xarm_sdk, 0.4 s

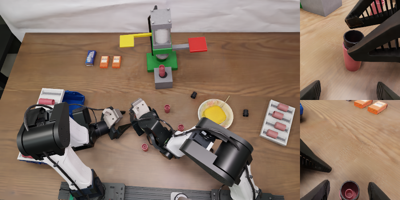R 306 133 58, 68 58 -44, 65 -76 0, 45. L 287 178 22, 52 -75 -40, -82 -57 0, 59. Camera -6 -4 856, 41 10 -90, 6 -100 -8
right.set_servo_cartesian([305.6, 133.0, 57.6, 179.6, -63.9, 40.9])
right.set_gripper_position(410)
left.set_servo_cartesian([286.9, 178.4, 22.4, 179.4, -66.2, -54.5])
left.set_gripper_position(533)

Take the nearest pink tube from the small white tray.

right.set_servo_cartesian([298.5, 126.7, 92.7, 183.1, -67.0, 36.7])
right.set_gripper_position(418)
left.set_servo_cartesian([286.7, 178.4, 22.4, 179.2, -66.2, -54.3])
left.set_gripper_position(522)
